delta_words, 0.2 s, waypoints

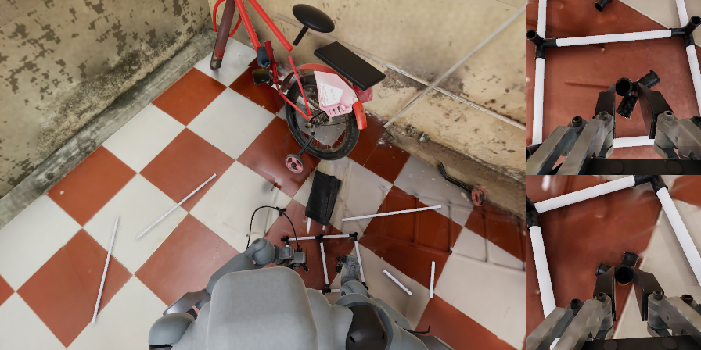R 349 1456 245, 11 82 56, 98 0 -20, 17. L 154 1395 225, 61 79 -1, -2 0 -100, 21. Camera 1492, -2 90 43, 100 2 0

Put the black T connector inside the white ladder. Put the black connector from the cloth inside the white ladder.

R right 0 tipaway 0 close 17 L right 19 down 23 near 16 cw 2 close 21
